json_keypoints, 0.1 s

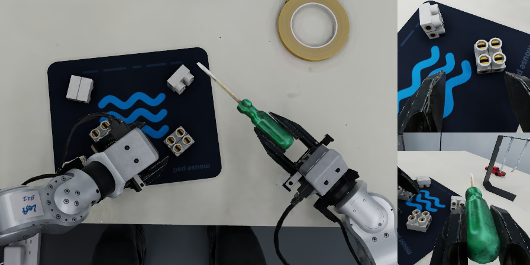R 236 -115 116, 69 72 -5, 72 -68 16, 23. L 222 46 44, 50 -59 -63, -81 -57 -10, 55. Camera 143 4 728, 14 -4 -99, -1 -100 4
{"right": {"points": [153.3, -201.0, 122.5, 221.1, -100.2, 112.9, 251.8, -129.3, 119.7]}, "left": {"points": [161.7, 117.0, 120.1, 191.3, 24.2, 40.6, 252.3, 67.4, 48.3]}}

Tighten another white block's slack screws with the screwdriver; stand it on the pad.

{"right": {"points": [153.5, -201.0, 122.7, 229.5, -107.9, 114.8, 243.8, -121.5, 118.0]}, "left": {"points": [176.9, 118.8, 140.9, 192.7, 36.4, 47.1, 258.6, 72.7, 57.0]}}
